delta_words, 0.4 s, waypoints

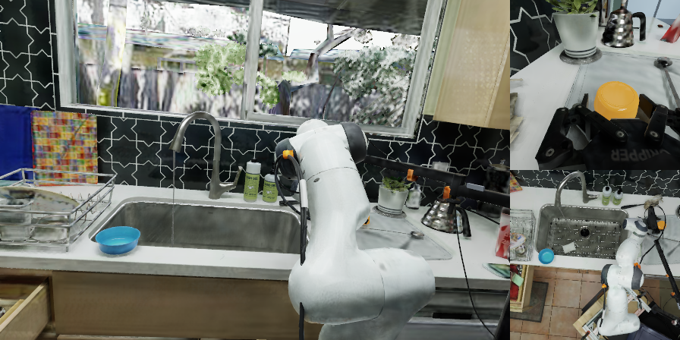R 483 455 1192, 89 38 26, 28 0 -96, 88. Camera 473, 2 24 97, 100 -10 0

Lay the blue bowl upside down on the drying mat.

R left 9 up 18 near 5 tipaway 0 open 1
